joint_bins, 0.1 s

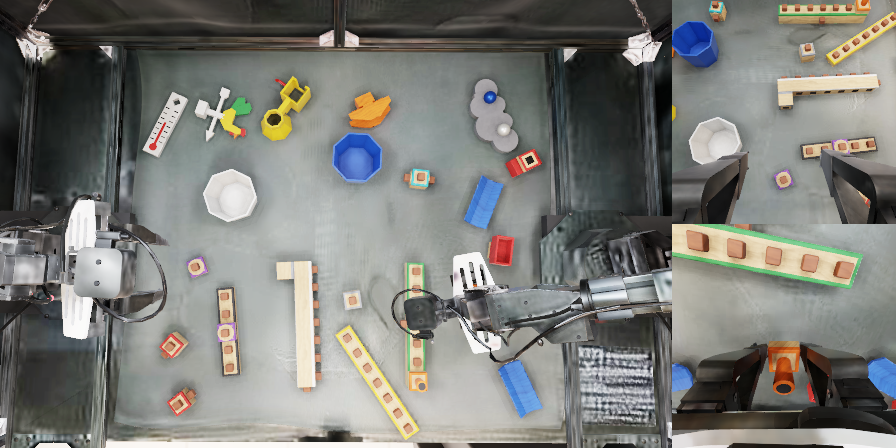R joints 13 -6 42 -1 55 3, -53 -222 63, 2 -5 -100, 99 17 1, 31. L joints -5 -47 38 4 64 -6, -8 235 270, 0 -57 -82, -100 1 0, 55. Camera -8 10 864, 10 -1 -100, 1 -100 1

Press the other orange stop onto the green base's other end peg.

123 130 124 131 130 144 75 128 128 128 128 128 128 231
